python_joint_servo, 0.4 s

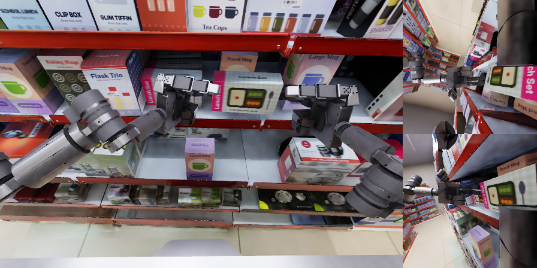R joints 133 -58 26 109 -12 -69 -23, 486 -259 196, 9 100 2, -44 2 90, 162, tips -102 4 163, -215 -171 110, -196 -199 109, -51 -80 41, -35 -101 42. L joints -148 -92 -35 75 -3 -54 48, 496 -43 196, -26 -96 5, 48 -17 -86, 168, tips -105 4 160, -207 188 104, -184 213 104, -47 84 39, -29 104 40. Torso joints 15. Base. Camera 35 -1 560, 66 -2 -75, -1 -100 1
right.servo_j([2.322, -1.020, 0.446, 1.905, -0.207, -1.197, -0.394])
right.gripper.move(0.162)
right.move_thumb(-0.102, 0.004, 0.163)
right.move_index(-0.215, -0.171, 0.110)
right.move_middle(-0.196, -0.199, 0.109)
right.move_ring(-0.051, -0.080, 0.041)
right.move_little(-0.035, -0.101, 0.042)
left.servo_j([-2.581, -1.598, -0.611, 1.313, -0.050, -0.937, 0.835])
left.gripper.move(0.168)
left.move_thumb(-0.105, 0.004, 0.160)
left.move_index(-0.207, 0.188, 0.104)
left.move_middle(-0.184, 0.213, 0.104)
left.move_ring(-0.047, 0.084, 0.039)
left.move_little(-0.029, 0.104, 0.040)
torso.move(0.015)
base.move(0.000, 0.000, 0.000)

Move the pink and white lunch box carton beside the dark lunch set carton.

right.servo_j([2.349, -0.999, 0.455, 1.853, -0.145, -1.080, -0.427])
right.move_thumb(-0.101, 0.004, 0.163)
right.move_ring(-0.051, -0.080, 0.042)
left.servo_j([-2.559, -1.627, -0.598, 1.389, 0.049, -1.070, 0.762])
left.move_ring(-0.047, 0.084, 0.040)
